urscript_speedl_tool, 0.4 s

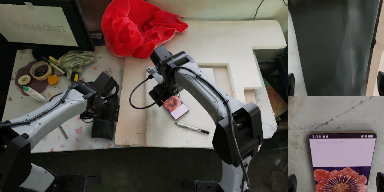R 90 725 290, -1 100 1, 80 0 61, 91. L -164 760 215, 2 100 1, 100 -2 -8, 96. Camera 805, 0 93 37, 100 0 0

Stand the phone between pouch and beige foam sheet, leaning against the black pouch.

speedl(in_tool([0.000, -0.001, 0.020, 0.01, -0.01, 0.00]), a=5) # right
rq_move(26) # right
speedl(in_tool([-0.001, 0.000, 0.003, 0.01, -0.02, 0.01]), a=5) # left
rq_move(6) # left
